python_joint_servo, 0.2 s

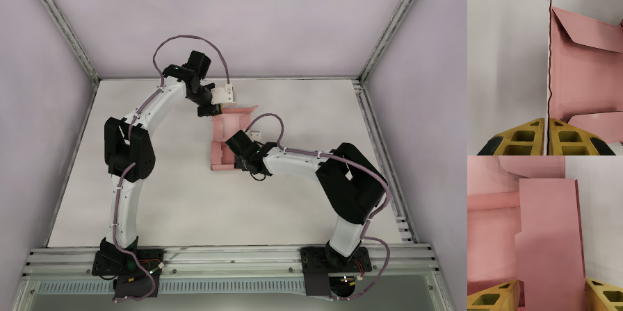R joints 45 105 61 -20 20 42, 329 -59 38, 53 4 -85, -2 -100 -7, 43. L joints -23 131 123 -57 20 63, 475 38 132, 22 -47 -85, -97 -4 -23, 1. Camera -112 -3 852, 49 -1 -87, -1 -100 0
right.servo_j([0.780, 1.833, 1.064, -0.357, 0.354, 0.732])
right.gripper.move(0.043)
left.servo_j([-0.400, 2.283, 2.141, -0.997, 0.356, 1.100])
left.gripper.move(0.001)

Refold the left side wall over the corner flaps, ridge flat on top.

right.servo_j([0.788, 1.839, 1.069, -0.284, 0.330, 0.723])
right.gripper.move(0.042)
left.servo_j([-0.395, 2.295, 2.184, -1.041, 0.382, 1.116])
left.gripper.move(0.000)
